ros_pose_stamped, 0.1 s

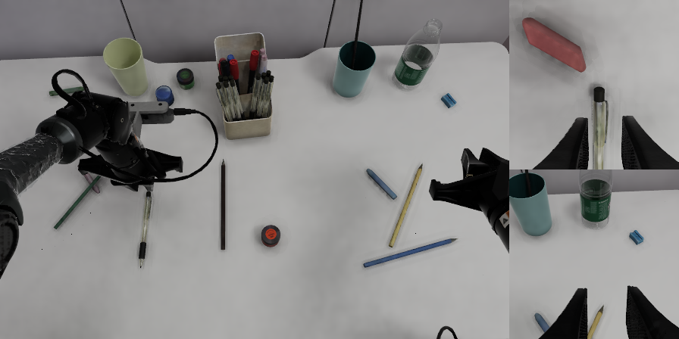R 281 -321 232, 85 -4 -53, -3 -100 2, 20. L 328 182 61, -5 -4 -100, -3 -100 4, 19. Camera 18 0 838, 39 -2 -92, -4 -100 0
right_pose: {position: {x: 0.2807, y: -0.3213, z: 0.2316}, orientation: {x: 0.875, y: -0.009, z: 0.484, w: 0.017}}
right_gripper: {position: 0.0199}
left_pose: {position: {x: 0.3278, y: 0.1816, z: 0.0607}, orientation: {x: 0.999, y: -0.016, z: -0.024, w: 0.021}}
left_gripper: {position: 0.0192}

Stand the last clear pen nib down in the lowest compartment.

right_pose: {position: {x: 0.2789, y: -0.3213, z: 0.2300}, orientation: {x: 0.876, y: -0.008, z: 0.482, w: 0.018}}
right_gripper: {position: 0.0207}
left_pose: {position: {x: 0.3245, y: 0.1814, z: 0.0605}, orientation: {x: 0.999, y: -0.020, z: -0.032, w: 0.014}}
left_gripper: {position: 0.0190}
